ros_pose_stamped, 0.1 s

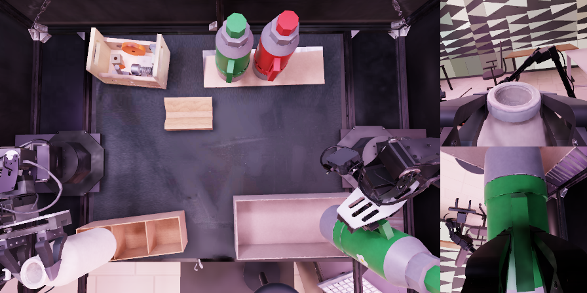R -135 -301 304, -56 -19 -81, 48 -87 -13, 15. L -212 333 362, -98 -20 6, -21 96 -18, 48. Camera -13 -3 857, 7 0 -100, -2 -100 0
right_pose: {position: {x: -0.1352, y: -0.3012, z: 0.3042}, orientation: {x: 0.914, y: 0.258, z: -0.312, w: 0.016}}
right_gripper: {position: 0.0148}
left_pose: {position: {x: -0.2118, y: 0.3329, z: 0.3625}, orientation: {x: 0.008, y: -0.685, z: 0.137, w: 0.715}}
left_gripper: {position: 0.0478}

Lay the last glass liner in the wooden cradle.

right_pose: {position: {x: -0.1340, y: -0.2917, z: 0.3152}, orientation: {x: 0.915, y: 0.293, z: -0.278, w: -0.012}}
right_gripper: {position: 0.0000}
left_pose: {position: {x: -0.1987, y: 0.3197, z: 0.3658}, orientation: {x: 0.038, y: -0.665, z: 0.204, w: 0.717}}
left_gripper: {position: 0.0027}
